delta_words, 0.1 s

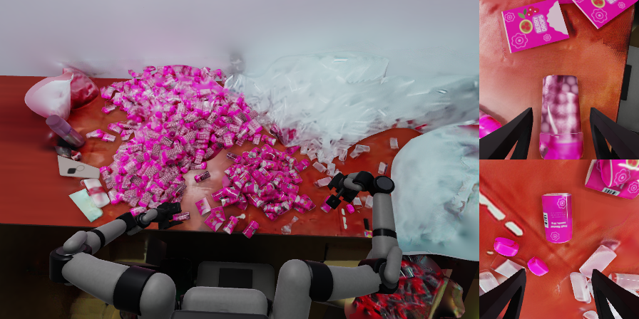R 405 1018 346, 0 100 0, -74 0 68, 60. L -272 1113 271, 62 77 14, 22 -1 -98, 51. Camera 1138, -1 90 44, 100 1 0

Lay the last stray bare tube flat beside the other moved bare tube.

R right 0 open 1 L left 1 up 4 tipaway 0 open 1
